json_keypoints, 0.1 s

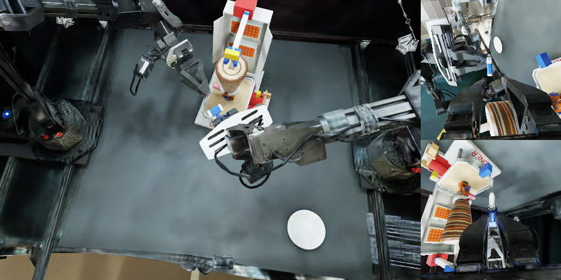R -10 17 201, 55 28 -79, -57 81 -11, 7. L 50 59 215, -73 -57 -37, 37 13 -92, 23. Camera -305 21 802, 38 2 -93, 9 -100 1
{"right": {"points": [-75.6, -15.6, 296.1, -2.1, 6.3, 202.7, -17.7, 28.5, 199.6]}, "left": {"points": [138.1, 127.7, 260.2, 58.4, 62.0, 195.5, 42.6, 56.2, 235.1]}}

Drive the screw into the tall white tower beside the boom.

{"right": {"points": [-75.7, -15.7, 296.0, -4.3, 9.2, 202.2, -15.8, 25.4, 199.9]}, "left": {"points": [136.2, 128.9, 264.3, 55.9, 62.4, 201.1, 40.7, 56.9, 240.6]}}
